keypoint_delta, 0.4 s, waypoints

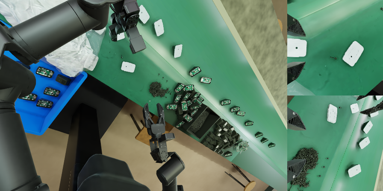R 283 611 -336, 13 68 72, 99 0 -17, 63. L 143 667 0, 12 93 -36, -95 0 -32, 56. Camera 714, 32 86 -39, 94 -35 0

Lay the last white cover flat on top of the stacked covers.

R500500500495500501504500500 L503539505491499501502499497
